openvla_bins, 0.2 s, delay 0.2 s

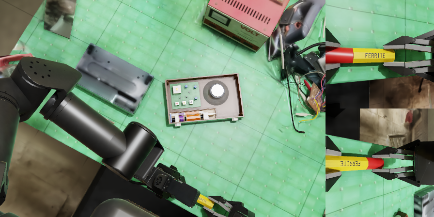R 143 283 1002, -70 -26 67, 47 -87 14, 25. L 45 232 1012, 44 36 82, -46 87 -14, 25. Camera 1059, 0 -16 -99

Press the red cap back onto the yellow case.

128 128 130 128 129 128 91 128 128 130 128 129 128 91
